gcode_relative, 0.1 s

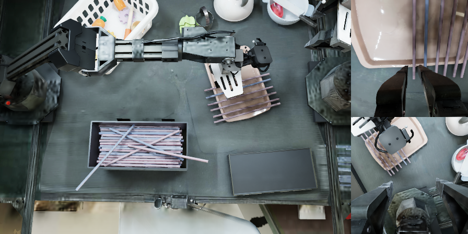R 54 -279 278, 10 34 -94, 96 -27 0, 62. L 19 -112 60, 4 -8 -100, -96 -29 -1, 12. Camera -250 -8 838, 21 3 -98, 1 -100 -3

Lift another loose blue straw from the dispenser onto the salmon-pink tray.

T2 G91 G1 X0.0 Y0.0 Z0.0 A0.0 B0.0 C0.0 S11.9
